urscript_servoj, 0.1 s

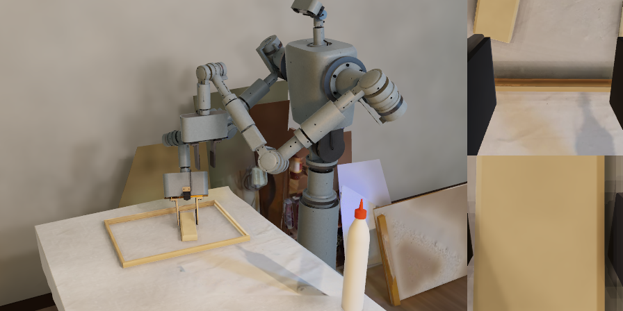R joints 151 -98 -127 -51 45 81 -44, 539 77 25, 9 45 -89, 98 -19 0, 57. L joints -142 -105 133 -95 -31 135 22, 484 122 252, 0 1 -100, -100 -7 0, 46. Camera 945 1679 875, -32 -88 -34, -94 34 0
servoj([2.6317, -1.7138, -2.2199, -0.8853, 0.7896, 1.4057, -0.7744]) # right
rq_move(89) # right
servoj([-2.4826, -1.8248, 2.3251, -1.6565, -0.5400, 2.3520, 0.3914]) # left
rq_move(122) # left

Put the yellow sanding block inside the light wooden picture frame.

servoj([2.6332, -1.7146, -2.2200, -0.8828, 0.7893, 1.4071, -0.7743]) # right
rq_move(37) # right
rq_move(125) # left
